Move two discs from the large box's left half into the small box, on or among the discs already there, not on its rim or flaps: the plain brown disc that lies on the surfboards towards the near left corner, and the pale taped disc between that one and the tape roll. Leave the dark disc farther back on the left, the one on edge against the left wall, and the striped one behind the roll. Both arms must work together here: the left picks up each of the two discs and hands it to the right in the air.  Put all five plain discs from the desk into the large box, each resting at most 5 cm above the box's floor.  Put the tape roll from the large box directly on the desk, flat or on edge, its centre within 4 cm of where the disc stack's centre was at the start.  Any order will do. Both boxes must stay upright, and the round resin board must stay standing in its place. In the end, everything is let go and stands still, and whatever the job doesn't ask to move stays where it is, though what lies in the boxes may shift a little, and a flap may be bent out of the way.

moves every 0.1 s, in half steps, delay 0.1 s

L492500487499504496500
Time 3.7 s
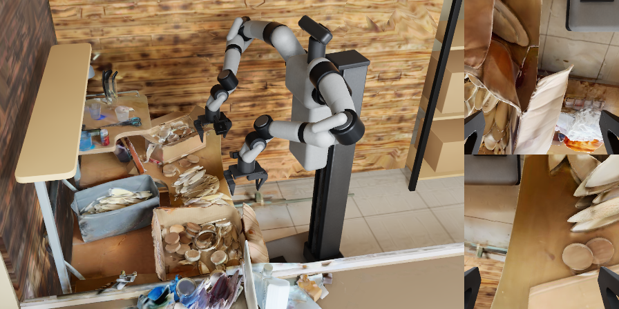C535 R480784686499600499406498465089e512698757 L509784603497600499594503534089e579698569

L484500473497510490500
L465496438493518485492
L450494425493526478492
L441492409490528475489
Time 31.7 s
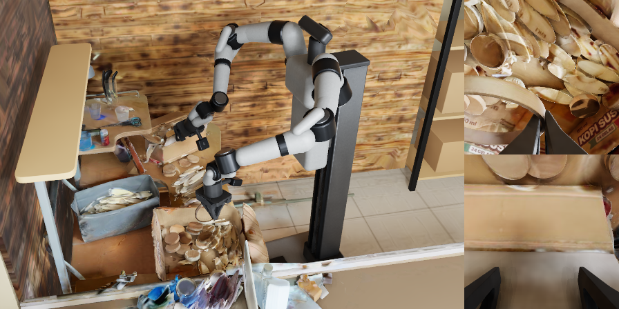C535 R449786697461581544425500434059e501698739 L486778563503600493569493428004e563697573

R477478530 L570414436503514516497
R489488500495498496500 L560424441502512513497
R500492477491492495500e504488501 L553434447502510513497
R507502439481480487500 L538456465501508509497
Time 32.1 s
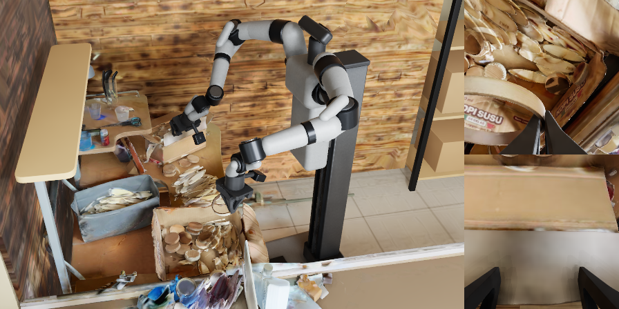C535 R446784699462582542426500433059e503695742 L499761551492600495562501421004e577687571

R510510412475470480500 L526472480501506504497
R491536412475466476512 L514492490
R479570433481466470512 L504498499
R470580459487474470514 L502504501
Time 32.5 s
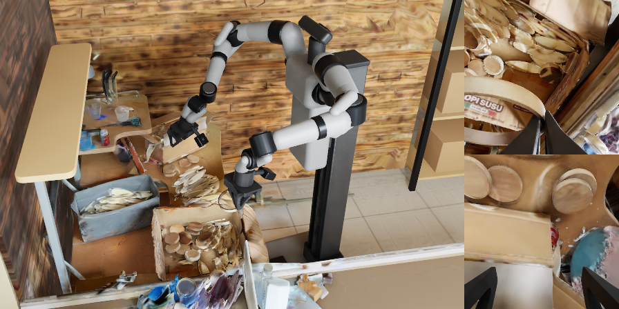C535 R444788682467592520443497418067e501698741 L503755547488599496558504419004e581685571

R475570463489478473509 L503504499
R482546468492484482508 L503502499
R489530477493490489500
R497514486496496494500
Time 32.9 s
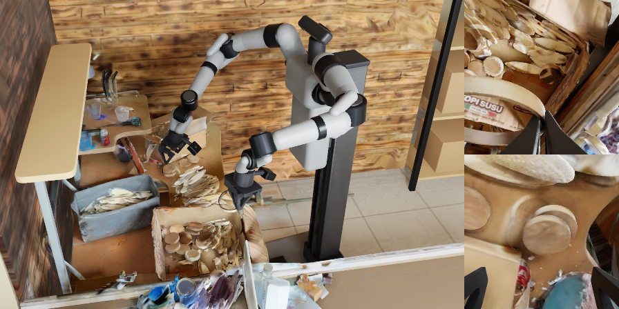C535 R439800676479597510456500410080e497707736 L503756548488599496558504419004e581685571

R496502494
R496498499
R496496499
R498496499
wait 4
R490512503500508500500
R481528506500512500500
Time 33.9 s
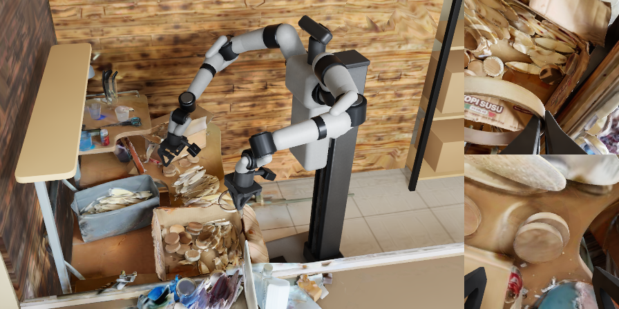C535 R439802675481598508457499410080e496709734 L503756548488599496558504419004e581685571

R477552511500514500495
R475564510500514500495
R483560507500508500500
R490548503
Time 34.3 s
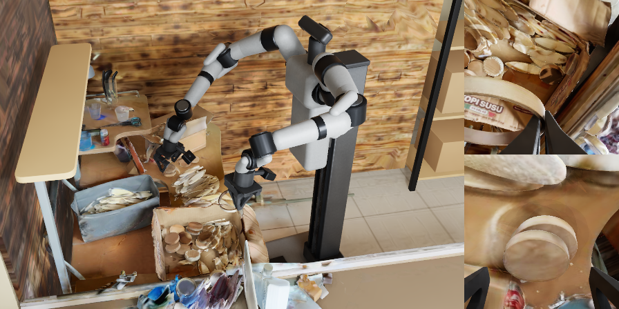C535 R434811677483598510449500414076e495715731 L503756548488599496558504419004e581685571

R494528498
R496518499
R494510498
R494510500
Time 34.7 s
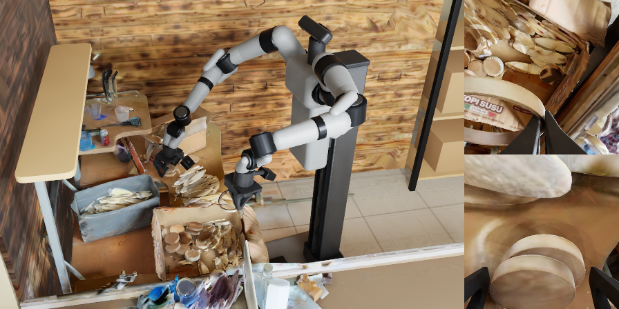C535 R433817677483598510449500414075e494719728 L503756548488599496558504419004e581685571

R496508501501498503460
R498504499499498502460
R500502500500500500460
R501502503500500500460
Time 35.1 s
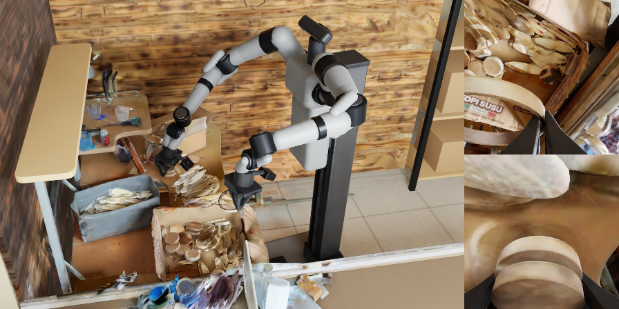C535 R433818677482598510449499414049e494720728 L503756547488599496558504419004e581685571

R501502503500500500460
R500502500500500500460
R503480499
R503460497
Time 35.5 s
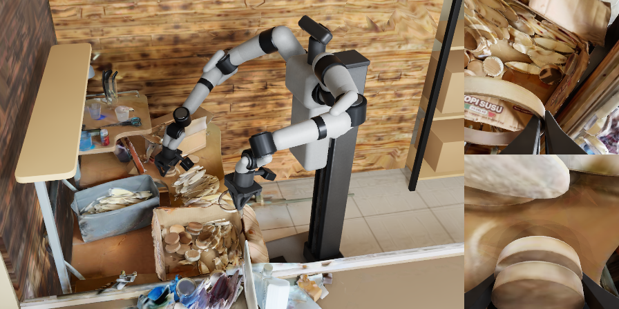C535 R433818677482598509449499414049e494718729 L503756547488599496558504419004e581685571

R505418493
R502384494
R505372480501500504490
R508374471501498504490
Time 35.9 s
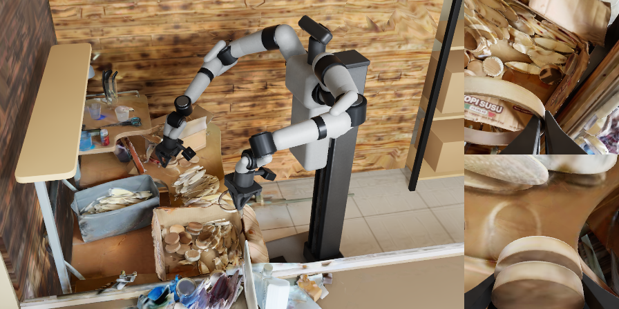C535 R435801674483598508450498413049e495711732 L503756547488599496558504419004e581685571

R525404437498492506490
R530430411493488508490
R541464387491484507490
R545486376491482507490
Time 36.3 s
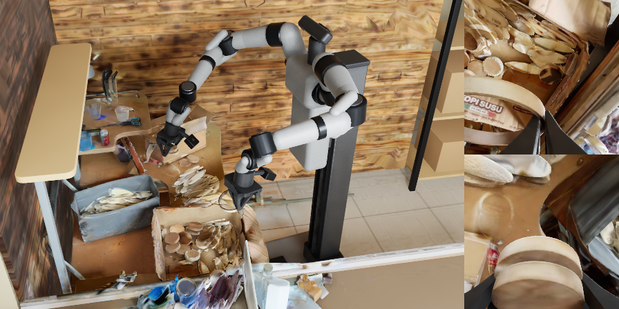C535 R439783660478597503456492411049e495702731 L503756547488599496558504419004e581685571

R545496374491482507490
R542494371488482509490
R542496371488480509490
R542498371488480509490
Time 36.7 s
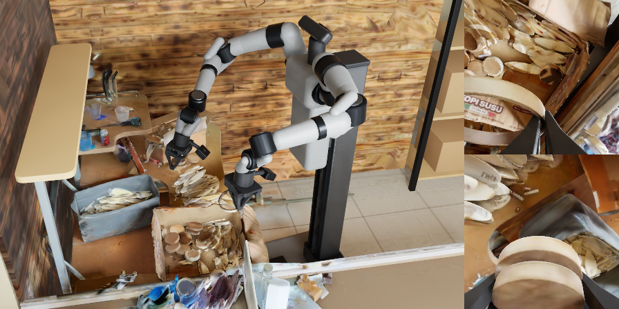C535 R448781634473596492469484406049e492706720 L503756547488599496558504419004e581685571

R538498376488482509490
R539498374488482509490
R541496373488482509490
R545496369487482508490
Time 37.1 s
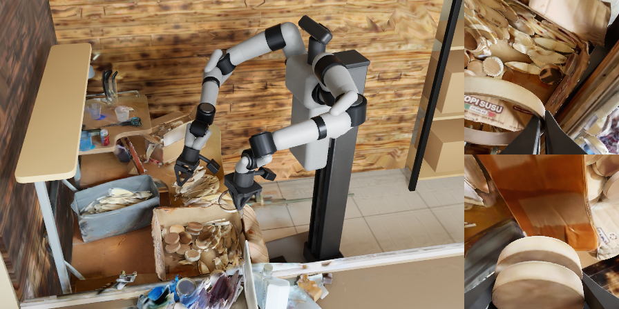C535 R457781606470593481484475405049e492712702 L503756547488599496558504419004e581685571

R545498369487480508490
R543500369488480509490
R531530379489484507490
R523560387490486505490
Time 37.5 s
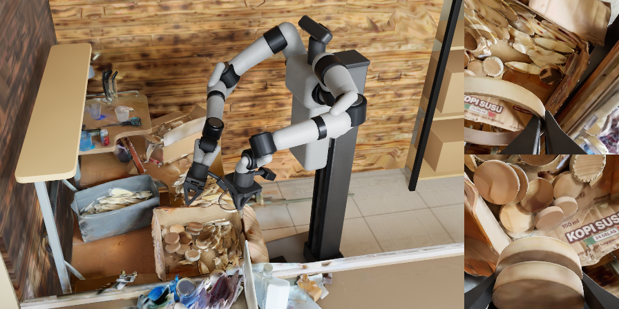C535 R463783584467590471496468405049e495717686 L503756547488599496558504419004e581685571

R508594424495492502490
R496604452
R498588470
R507570475
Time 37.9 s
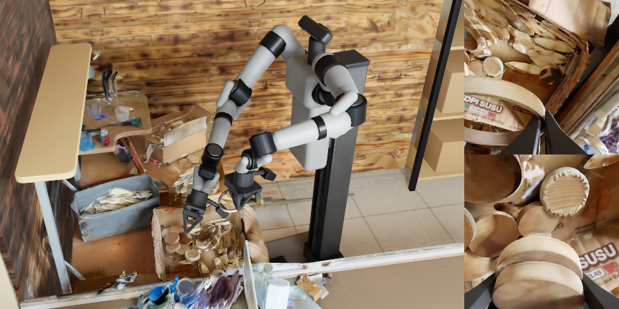C535 R461802572466588467500465406049e505724668 L503756547488599496558504419004e581685571

R516540474
R526532482499496497490
R515520493e504536508
R505506498e500518506
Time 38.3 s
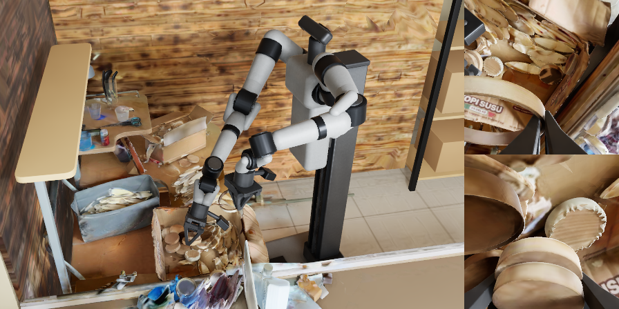C535 R462811569467588466501464407049e511729661 L503756547488599496558504419004e581685571

R501496496
R500496500
R498496499
R496496499
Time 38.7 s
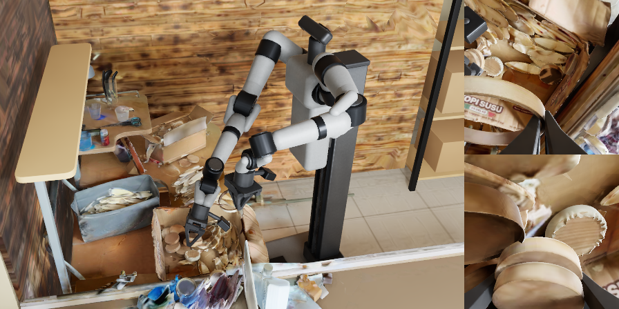C535 R463811569468588466501464407049e511731662 L503756547488599496558504419004e581685571

R496496499
hold
R498496499
R498496499
R499496497
hold
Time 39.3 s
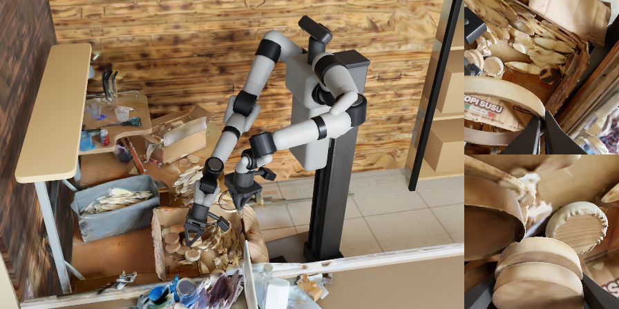C535 R462811569467588466501464407049e511731662 L503756547488599496558504419004e581685571

R501496498
hold
hold
hold
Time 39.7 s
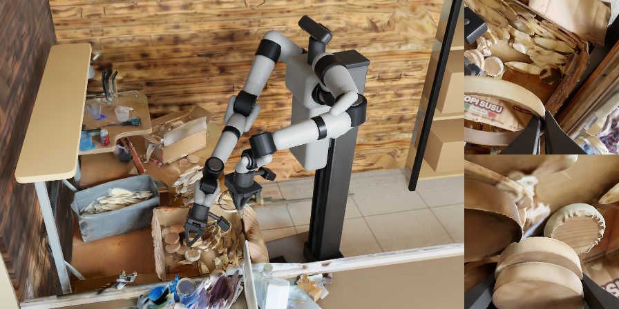C535 R463811569468588466501464407049e511731662 L503756547488599496558504419004e581685571

hold
R497498501500500500514
R497498501500500500512
R496496499500500500511
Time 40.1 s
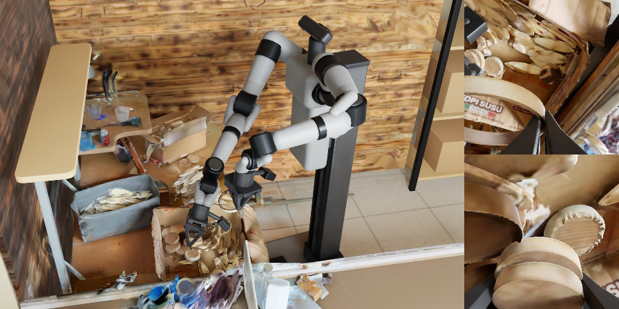C535 R463811569468588466501464407053e511731662 L503756547488599496558504419004e581685571

R498498499
hold
hold
hold
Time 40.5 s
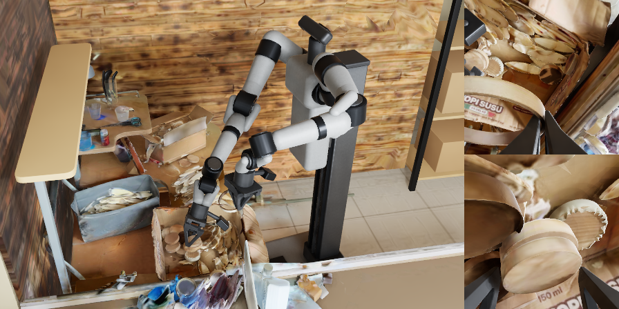C535 R462811569468588466500464407059e509730663 L503756547488599496558504419004e581685571

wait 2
R502480505
R506462508
R491414518
R491390531501504504500e439484588
R496388552503506503500e438480597
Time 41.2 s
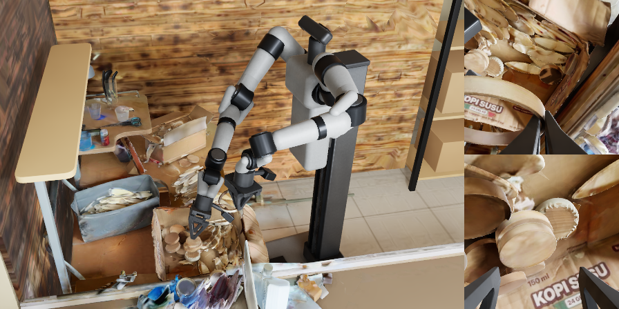C535 R468799569470589465502464407059e505726670 L503756547488599496558504419004e581685571

R493394568501510503500
R490432600503516503500
R491464624504522501500
R488496640507526498500
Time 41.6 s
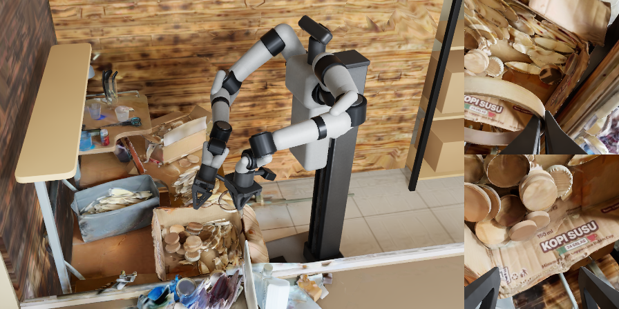C535 R470779582466588467497464407059e495722689 L503756547488599496558504419004e581685571

R485508643507528498500
R489504638504528499500
R493504638504528499500
R493504638504528499500
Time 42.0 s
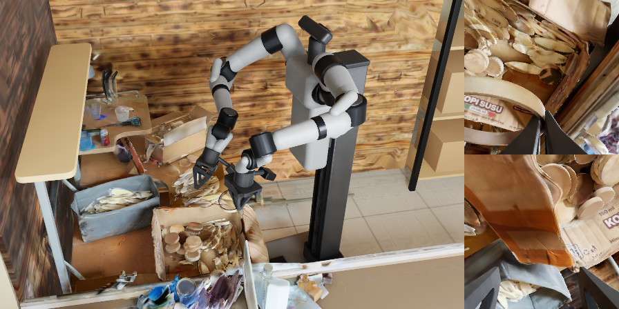C535 R470780610463590476480467408059e492719710 L503756547488599496558504419004e581685571

R493504638504526499500e514458592
R492502635504526499500e519456590
R491498633504528499500
R491498631502528501500
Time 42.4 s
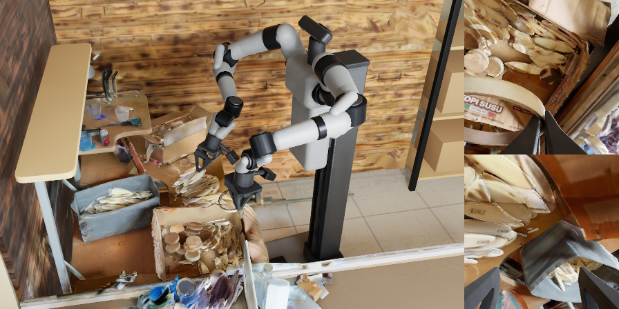C535 R471782640461591488462472412059e496711731 L503756547488599496558504419003e581685571

R495502632502526501500
R494502636504526501500
R494500634504526501500
R491508631502526501500
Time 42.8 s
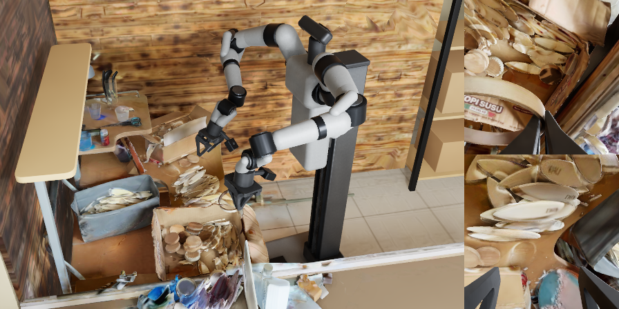C535 R472783663461592496449475417059e503704745 L503756547488599496558504419004e581685571

R487518631502526501500e558450557
R476546619502520501500e542470538
R463564604504514501500
R452570574501506503500
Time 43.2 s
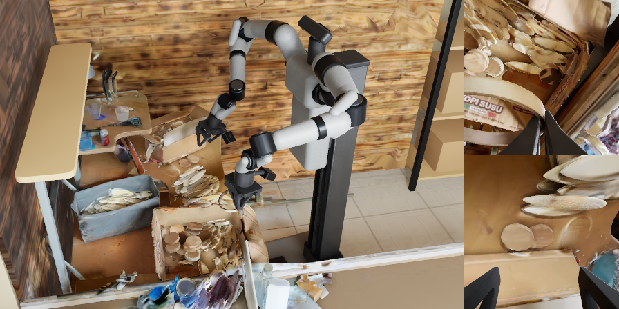C535 R469790687461592504438477425059e512698755 L503756547488599496558504419004e581685571

R464576553
R474556531
R482538519
R491514501
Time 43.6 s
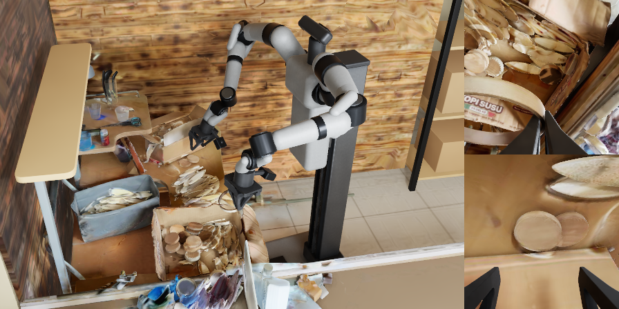C535 R463803698462592505437478426059e513702757 L503756547488599496558504419003e581685571

R492504497
R494498498
R494498498
R494498498
R494498498
R494498498
R496500501
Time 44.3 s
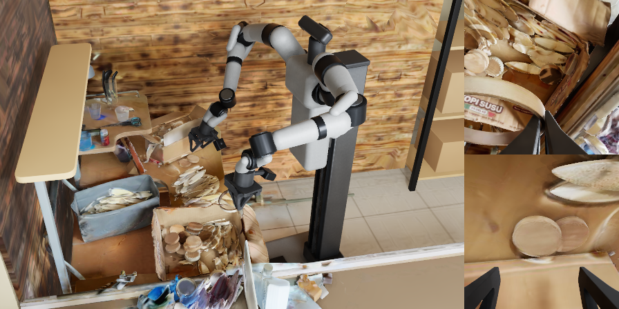C535 R463804698461592505437477426059e512703757 L503756547488599496558504419003e581685571

hold
hold
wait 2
R493520502498500499500
R490540505497500497500
